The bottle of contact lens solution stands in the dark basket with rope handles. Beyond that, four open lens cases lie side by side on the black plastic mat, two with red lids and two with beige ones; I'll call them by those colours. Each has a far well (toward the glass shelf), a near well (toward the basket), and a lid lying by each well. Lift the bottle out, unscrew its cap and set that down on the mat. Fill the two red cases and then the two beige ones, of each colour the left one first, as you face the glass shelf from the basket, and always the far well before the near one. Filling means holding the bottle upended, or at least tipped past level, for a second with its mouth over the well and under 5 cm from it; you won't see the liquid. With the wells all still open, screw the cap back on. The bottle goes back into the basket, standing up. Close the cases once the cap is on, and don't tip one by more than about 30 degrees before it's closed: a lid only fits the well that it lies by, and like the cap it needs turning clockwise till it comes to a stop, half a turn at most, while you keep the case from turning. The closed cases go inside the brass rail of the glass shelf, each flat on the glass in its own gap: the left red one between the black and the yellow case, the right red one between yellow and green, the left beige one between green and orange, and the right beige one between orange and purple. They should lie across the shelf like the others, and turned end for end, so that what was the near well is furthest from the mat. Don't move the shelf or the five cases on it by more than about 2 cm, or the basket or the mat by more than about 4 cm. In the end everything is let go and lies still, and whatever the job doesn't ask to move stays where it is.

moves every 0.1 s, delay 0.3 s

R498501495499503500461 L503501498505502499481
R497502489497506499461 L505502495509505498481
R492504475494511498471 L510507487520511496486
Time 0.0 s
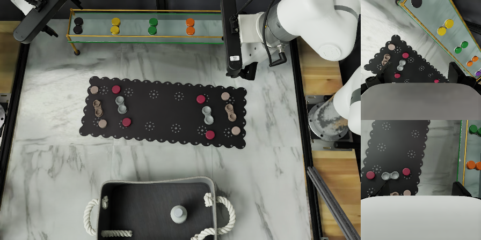C570 R534688361457590512509517402089 L432681385534594505568471568089

R488505465491517497490 L515510483530516493500
R485508452489522495500 L516515476531519495500
R482509444487527494500 L514516478530516497500
R488505465493514497500 L508512484517510498500
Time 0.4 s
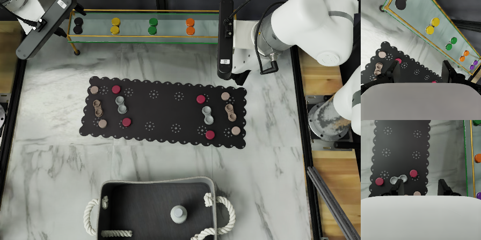C570 R532689354461591512493510401052 L436681383541588524572452550071

R487505465494515497500 L508510486516510499500
R483508450490528495500 L512507487520510499500
R488505466494514496500 L508507490513507500500
R487504465495515496500 L510507488516508501500
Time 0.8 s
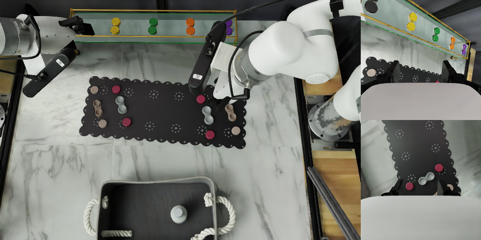C570 R526692336469595509461496408051 L441686376553572545576436514071

R492504475496514497500 L510504490516507500500
R487506465495515496500 L515507482520512501500
R483508449492529494500 L526510473534518502500
R480509440493530493500 L533519460541524505500
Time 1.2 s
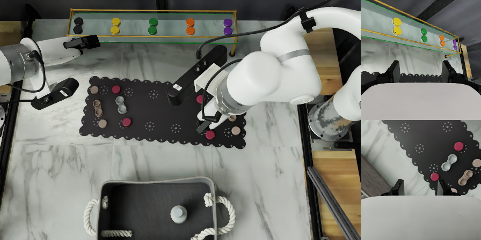C570 R521694320478597507435490425051 L445688372559559556575435488071

R479508440494530493500 L538525451539529506500
R479509441495530493500 L539529450535531506500
R481508449496526494500 L539528452529534502500
R483506457497521495500 L538528453522536499500
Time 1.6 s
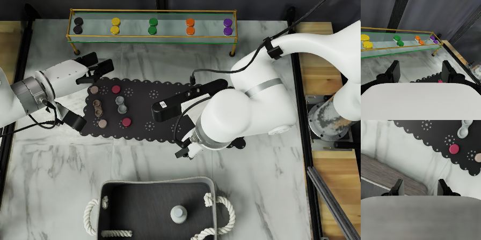C570 R516697303487599504412490454051 L455690363572533561568452445071

R488503471498514496500 L530524465517530496500
R492502481499508498500 L524521474512525493500
R496500491500504499500 L516516483507517494500
R499500497 L510512492504509497500
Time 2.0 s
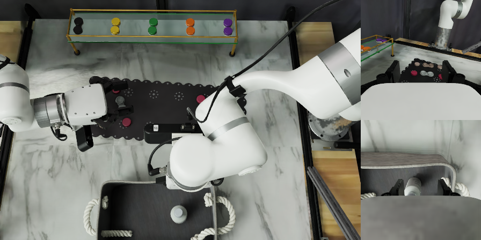C570 R509701280499600501400499496051 L474700339597509521522490403071

L505505496502504498500
L502501501
hold
hold
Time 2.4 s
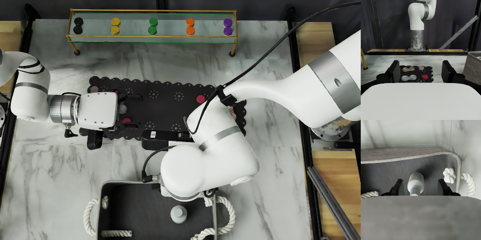C570 R507701277500600500400500502051 L480705331600500498498499400071

hold
R498503493
R495506486
R492514476
R490520470
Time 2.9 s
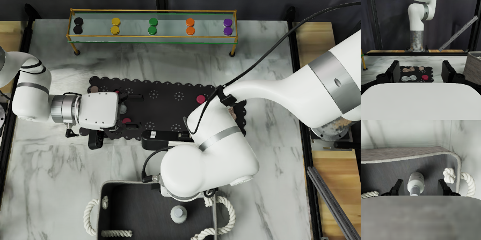C570 R507701276500600500400500502051 L481706332600500498498500400071

R494527481
R497531493
R501525500
R502518501
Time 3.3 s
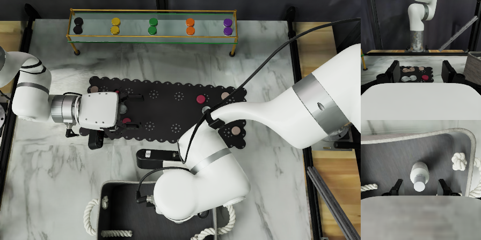C570 R504708267500600500400500502051 L481706332600500498498500400071

R501508500500500500461
R501503500500500500461
R500500500500500500472
R500500500500500500489
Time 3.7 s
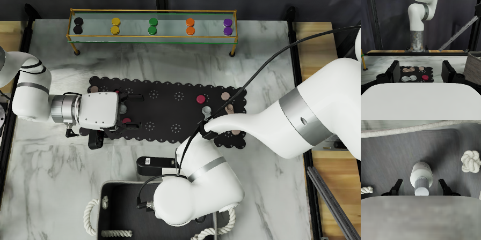C570 R504716266500600500400500501046 L481706332600500498498500400071

R500493500500500500489
R500486500500500500489
R498467499
R498453499
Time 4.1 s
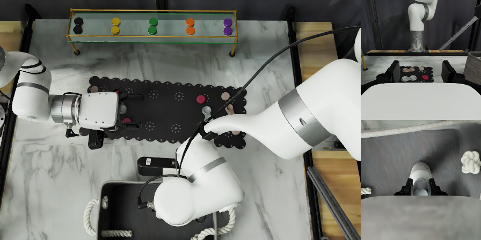C570 R504717266500600500400500501024 L481706332600500498498500400071

R496439498
R496436498
R495444502499503502490
R494455506499507502490
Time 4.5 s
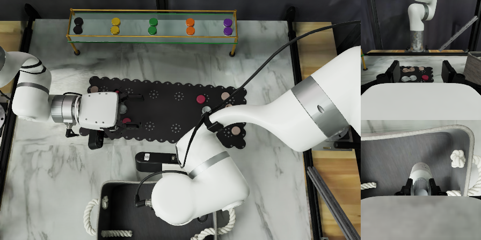C570 R505703267502600501400502501024 L481706332600500498498500400071

R494473518499516501490
R492486528499524501490
R492498539500531500490
R492502544500536500490
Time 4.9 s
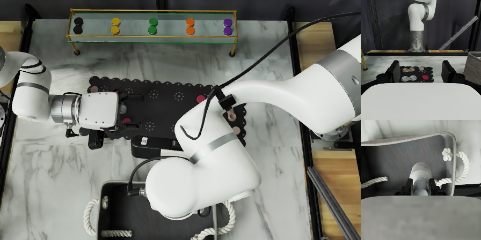C570 R504683269501600500401501510024 L481706332600500498498500400071

R492504548500538500490
R491504549500538500490
R490508554500537500490
R490510558500536500490
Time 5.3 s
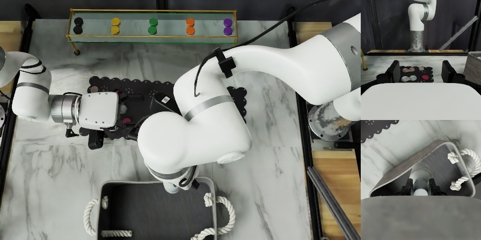C570 R500681285500600500418500557024 L481706332600500498498500400071

R490514561500533499490
R489515560500530499490
R491515552500526499490
R493513543500521500490
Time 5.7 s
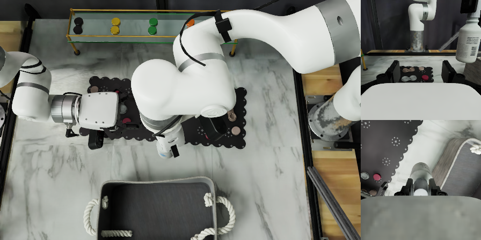C570 R496684305500600500456500590024 L481706332600500498498500400071

R495508529500514500490
R497505519500509500490
R498502508500504500490
R500501503
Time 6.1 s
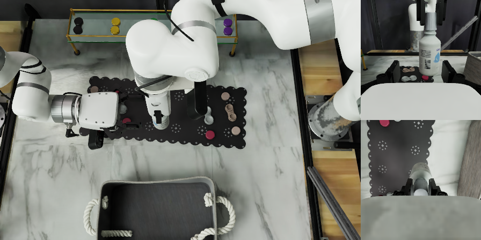C570 R492690328500600500496500600024 L481706332600500498498500400071

hold
hold
hold
L508501500500500500490
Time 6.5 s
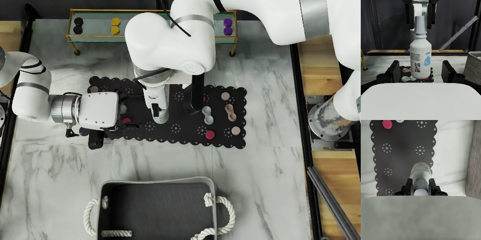C570 R491691331500600500501500600024 L481706332600500498498500400071

L516501500500500500490
L527500500500500500492
L534499499
L531498499
L524498499
L512499500500500500473
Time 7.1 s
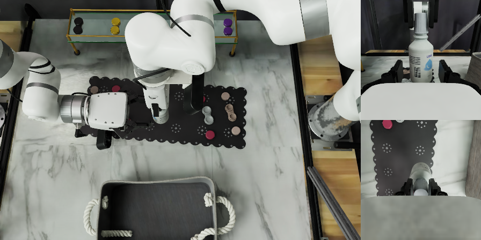C570 R491691331500600500501500600024 L487706332600500498498500400061

L503499500500500500473
L500500500500500500481
L500501500500500500490
R500500500500490500490 L500501500500500500490
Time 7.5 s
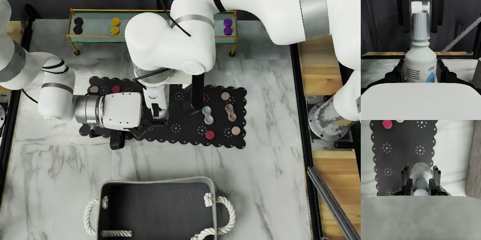C570 R491691331500600500501500600024 L496706332600500498498500400053

R500499500500480500490 L499501500500500500490
R499499500500467500490
R499500500500456500490
R500500500500452500490
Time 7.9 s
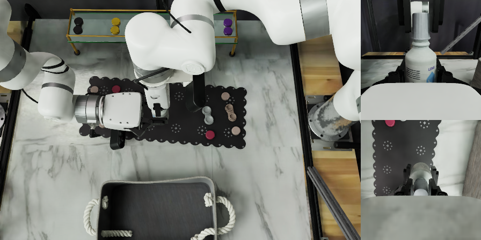C570 R491691331500600500490501599024 L497705332600500498498500400044

R500500500500448500490
R500499499500450500490
R500498499500454500490
R500498499500460500490
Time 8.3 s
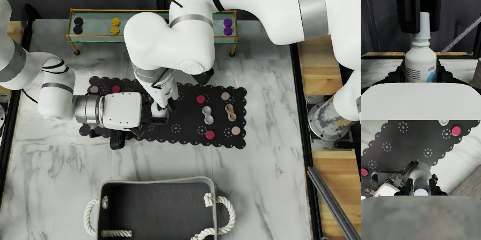C570 R491691331500600500428501569024 L497705332600500498498500400044

R501499499500465500490
R501492499500482500490
R501486499500497500490
R500483499
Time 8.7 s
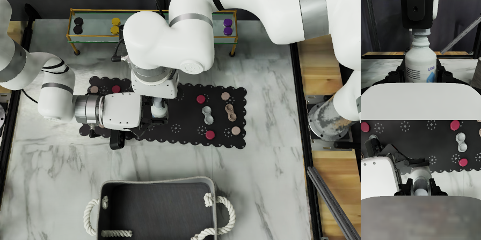C570 R491690332500600500401500514024 L496706332600500498498500400044

R500482499
R499489499
R498496499
hold
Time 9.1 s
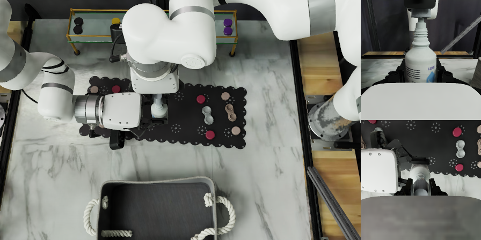C570 R491684332500600500400500498024 L496706332600500498498500400044

hold
R501497502
R501494505
R501499522 L493497500
R503506538 L486495500
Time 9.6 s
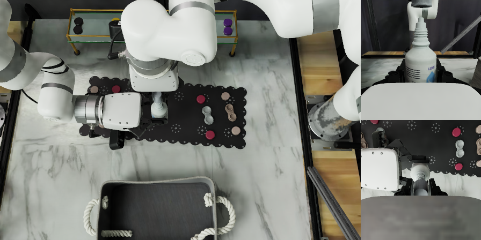C570 R491682331500600500400500498024 L496706332600500498498500400044

R506513553 L476501501493500507490
R506515561 L469507503486501514490
R506527553 L463512505477501523490
R505538541 L459520508470501530490
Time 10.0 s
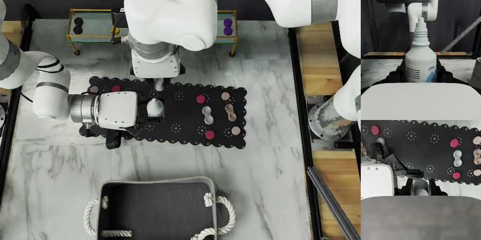C570 R492683343500600500400500497024 L492705332600502499499497400044

R506554522 L460516509469501530490
R504564509 L465516509472501528490
R505543501 L480508507484500516490
R505543500 L481508506486500515490
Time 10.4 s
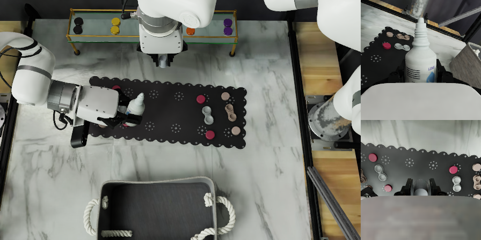C570 R493695362498600500400498497024 L476714333592538488505459409044

R500555500 L473515505479501521490
R507566499 L480511506485501515490
R506561499 L487508505491500509490
R503543499 L494504502496500505490
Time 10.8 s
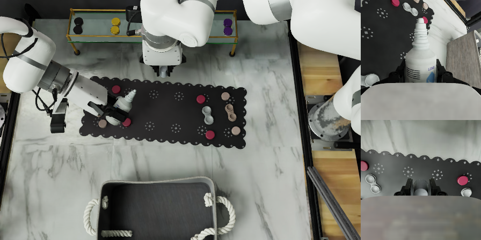C570 R493715364498600500400498498024 L464719335576558471521436426044

R504530499 L498501501
R500518500
R501514500
R501507500
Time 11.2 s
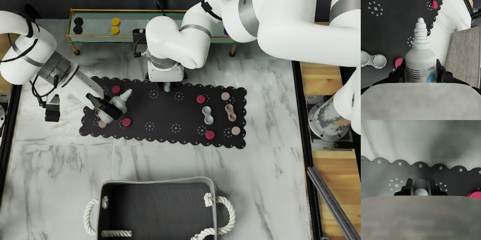C570 R494736364500600500400500498024 L460722337568563463529431434044

R501503500
hold
hold
R500500500500500500522 L500501500496496502490
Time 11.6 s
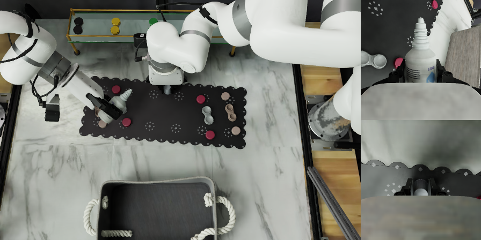C570 R494740364500600500400500498024 L460722337568563463529431434044

R500500500500500500522 L500502500492492504490
R500500500500500500517 L499504500483485509490
R500500500500500500505 L499506500476478513490
R500492500 L500508500471472516490
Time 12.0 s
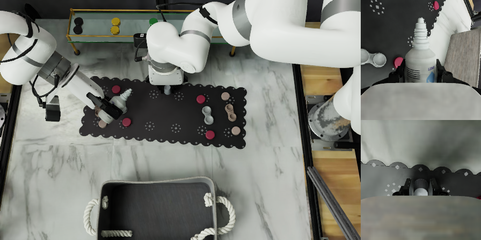C570 R494740364500600500400500498034 L460722337568563463533428438044

R500484500 L500508499466469519490
R505472501 L500507499469472517490
R512465501 L500506500474475515490
R531467503 L500505500483483510490
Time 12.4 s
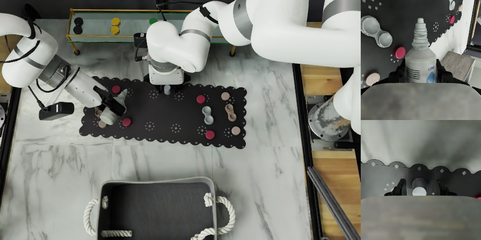C570 R495739364501600500400501498044 L460724337568563463564424489044

R548474505 L500503499490491505490
R560477505 L500502499495496503490
R563476505 L500500500
R564475505
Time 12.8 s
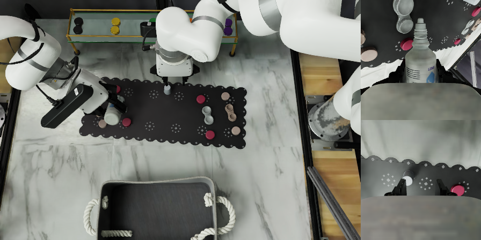C570 R503726365500600500400500497044 L460726336568563463573442535044

R564474505
R563475506
R561475506
R557476505
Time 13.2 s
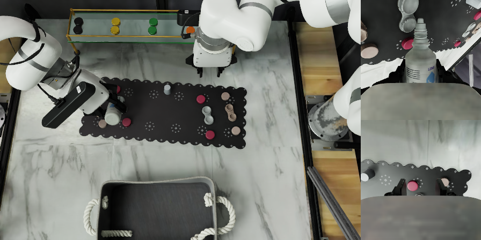C570 R529716367500600500400500497044 L460726336568564463573444538044

R552477505
R536484504
R522490503
R510495501
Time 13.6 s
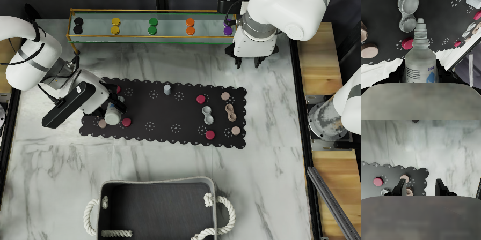C570 R555706369501600499400501497044 L460726336568564463573444538044

R502498501
L502500493
L505500485
L506500481500500499490
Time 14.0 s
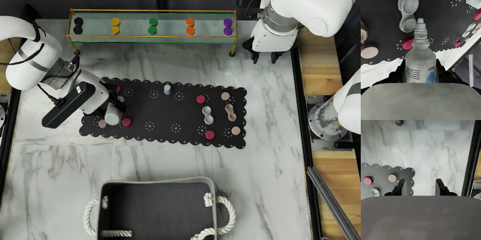C570 R563703370500600500400500498044 L460726336568564463573444538044

L506500481
L504500489
L502500497
hold
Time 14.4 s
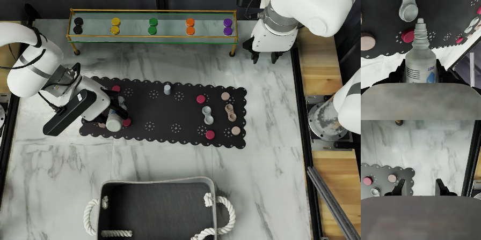C570 R563703370500600500400500498044 L461727330568563464573444539044

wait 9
L503499500504504497490
L506498500508508495490
L514498500517515491490
L521496500525523486490
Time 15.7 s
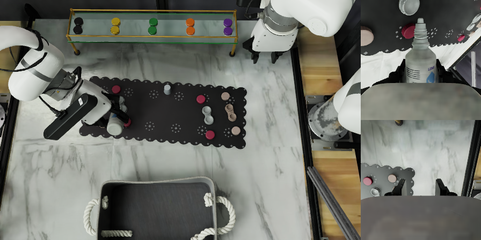C570 R563703370500600500400500498044 L462727329568563463573442537044

L526495499530528483490
L530494500535532481490
L539495500529526482490
L548495500522519483490
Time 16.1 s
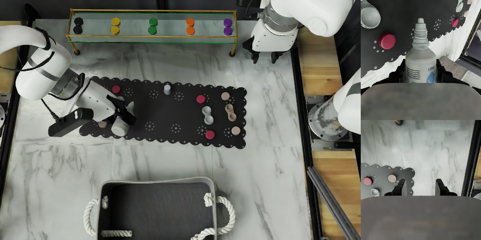C570 R563703370500600500400500498044 L469725329569563463566425494044

L558497500510508486490
L565497500499498488490
L566500500488490494490
L565502499478485500490
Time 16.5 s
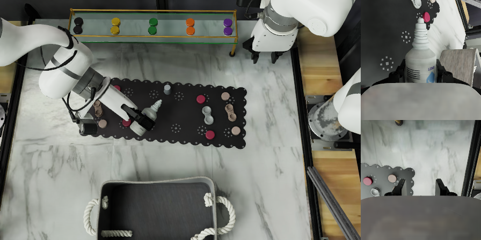C570 R563703370500600500400500498044 L486724328572559463535424446044

L556503498469481507490
L546504499460477514490
L536503499464479515490
L530502498469482513490
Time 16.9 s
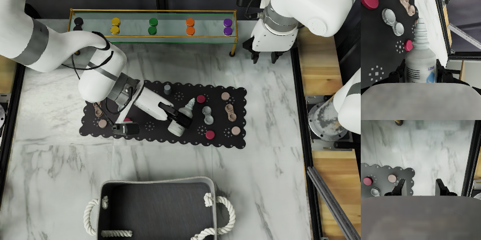C570 R563703370500600500400500498044 L509724329581547465536413465044

L521501498479489508490
L513501498488494504490
L505500500495497502490
hold
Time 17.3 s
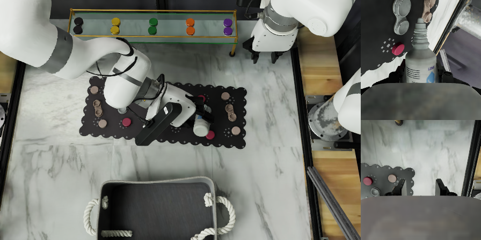C570 R563703370500600500400500498044 L526726328582546465556424533044

hold
hold
hold
hold
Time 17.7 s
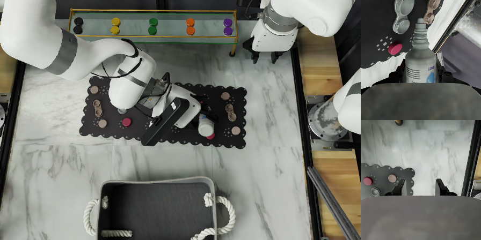C570 R563703370500600500400500498044 L528726328582545465557428540044

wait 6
L502500492
L503500484
L504500480
L504500481
L503500489
L501501497
hold
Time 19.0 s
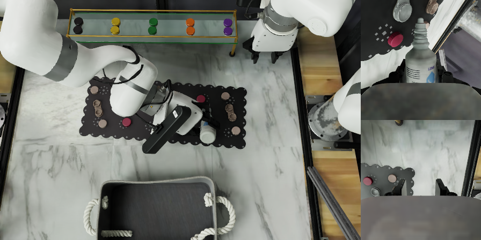C570 R563703370500600500400500498044 L529725322582545465557428540044

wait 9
L497499500504502498490
L494499501508504496490
L486498502517509493490
L479497503526514489490
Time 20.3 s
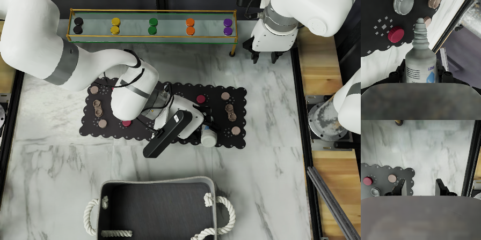C570 R563703370500600500400500498044 L530726320582545465557428540044

L469496505533519487490
L460496507539522485490
L448497508533520490490
L439500509526516495490
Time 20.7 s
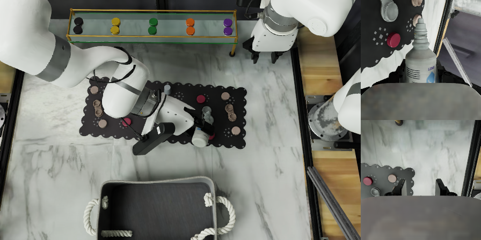C570 R563703370500600500400500498044 L523724321582545465548412502044

L435500510518512500490
L434502510510508506490
L435501510507506507490
L435502510506505507490
